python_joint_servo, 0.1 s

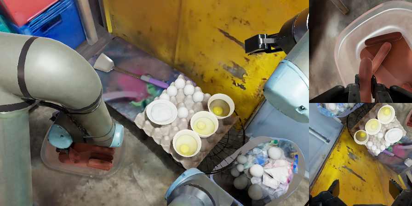R joints 45 -127 111 -96 -71 -42, 371 -264 727, 48 -1 -88, -2 100 -2, 87. L joints 79 -47 133 -158 -77 119, 367 333 122, -24 29 -93, 70 -61 -37, 21. Camera -17 16 1232, 46 -3 -89, -4 -100 1
right.servo_j([0.789, -2.221, 1.933, -1.667, -1.244, -0.730])
right.gripper.move(0.087)
left.servo_j([1.375, -0.828, 2.314, -2.754, -1.336, 2.078])
left.gripper.move(0.021)

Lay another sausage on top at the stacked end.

left.servo_j([1.370, -0.823, 2.308, -2.749, -1.347, 2.054])
